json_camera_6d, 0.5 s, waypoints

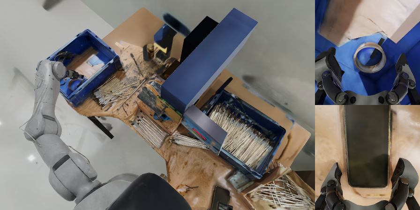R 307 546 1072, 16 -21 97, 96 27 -10, 103. L -499 -173 1262, 4 -1 100, 99 10 -4, 108. Camera 1205, 0 -34 -94
{"right": {"position": [0.307, 0.546, 1.072], "rotation": [0.238, -0.941, -0.240, 0.959, 0.267, -0.098], "gripper": 0.103}, "left": {"position": [-0.499, -0.173, 1.262], "rotation": [0.104, -0.995, -0.012, 0.994, 0.104, -0.038], "gripper": 0.108}}

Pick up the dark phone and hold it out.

{"right": {"position": [0.308, 0.546, 1.071], "rotation": [0.242, -0.941, -0.238, 0.957, 0.272, -0.103], "gripper": 0.047}, "left": {"position": [-0.494, -0.192, 1.212], "rotation": [0.103, -0.990, -0.095, 0.994, 0.107, -0.038], "gripper": 0.108}}
